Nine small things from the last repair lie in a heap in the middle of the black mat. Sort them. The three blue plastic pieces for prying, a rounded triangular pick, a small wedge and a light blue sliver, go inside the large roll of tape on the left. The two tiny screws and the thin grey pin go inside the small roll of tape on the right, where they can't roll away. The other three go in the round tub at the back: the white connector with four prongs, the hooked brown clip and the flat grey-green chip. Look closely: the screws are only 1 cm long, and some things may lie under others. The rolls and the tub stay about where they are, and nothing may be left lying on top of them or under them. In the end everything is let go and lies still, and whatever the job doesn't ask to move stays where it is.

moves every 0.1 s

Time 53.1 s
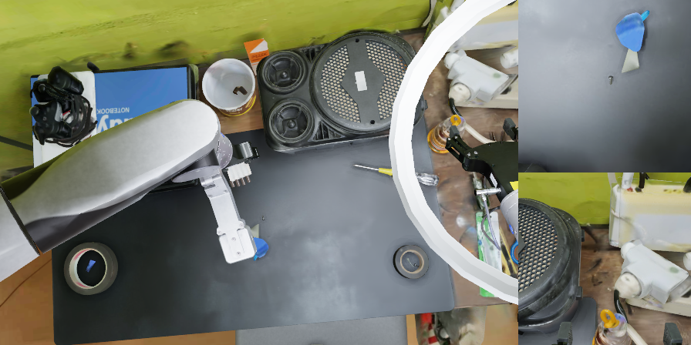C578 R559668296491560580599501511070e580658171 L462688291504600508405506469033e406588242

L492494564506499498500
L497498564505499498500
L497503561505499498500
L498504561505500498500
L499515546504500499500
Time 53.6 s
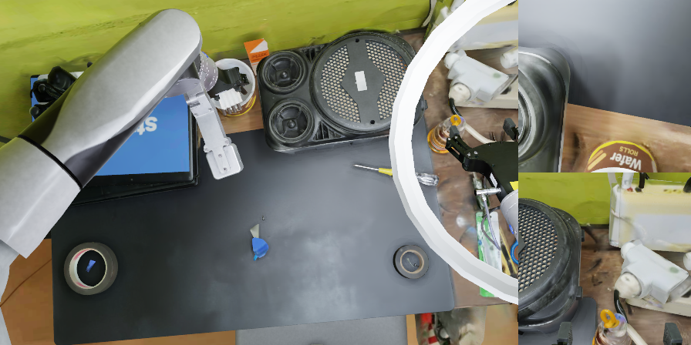C578 R559668296491560580599501511070e580658171 L459688323508598518406513469033e419593248

L500524533503499499500e535530506
L500529515e526529502
L502528505
L503525500
L501523499
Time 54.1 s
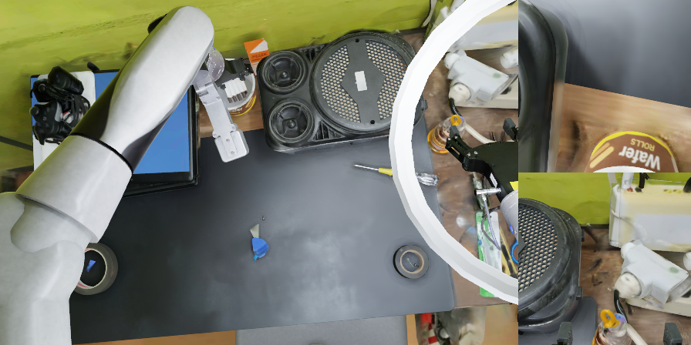C578 R559668296491560580599501511070e580658171 L459699330508598520406514469033e430603250

L500520498
L500517498
L500510499500500500514
L500504499500500500513
L500501500500500500509
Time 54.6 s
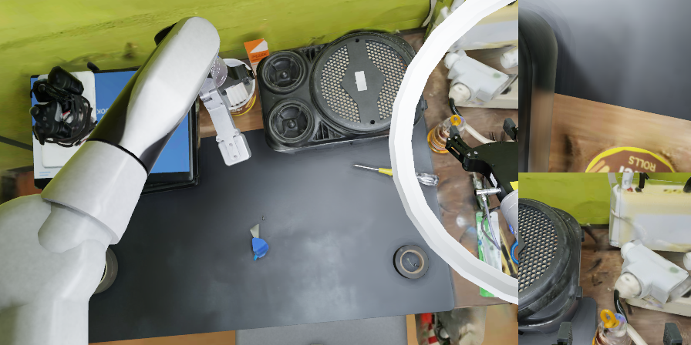C578 R559668296491560580599501511070e580658171 L459705330508598519406514468043e434607249

hold
hold
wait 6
L500492500
L500484500
L500467501
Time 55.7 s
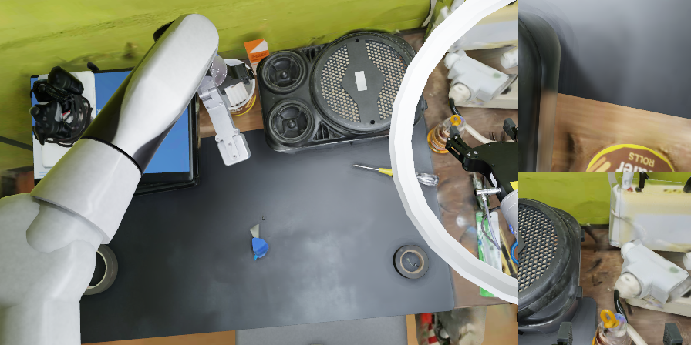C578 R559668296491560580599501511070e580658171 L459701329508598519406513469044e430604249

L500455500
L501457483499501500500
L501465464498501501500
L502481447496502502494
L502492440496503502494
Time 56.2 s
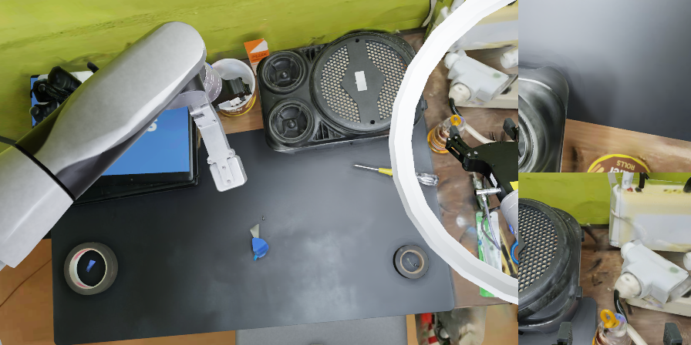C578 R559668296491560580599501511070e580658171 L461687313506599514405510470041e413592246

L503500436495503502488e466499484
L503502436494502502488e472502485
L509515440494503501488
L512526444494504502488
L513538457494504503488
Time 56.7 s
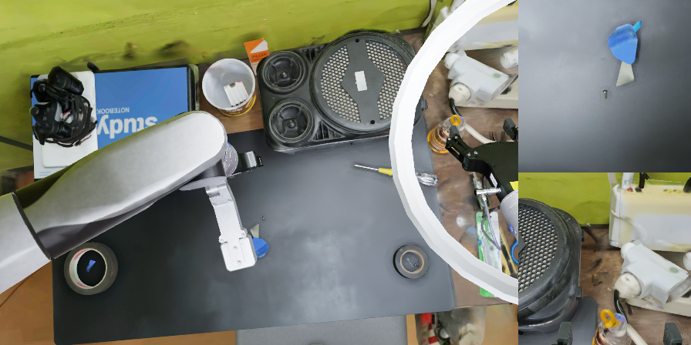C578 R559668296491560580599501511070e580658171 L465694284502600505403503474022e404594241

L515543470495505503490
L512535482496503502494
L508525490497502501500
L504511498
L501504498
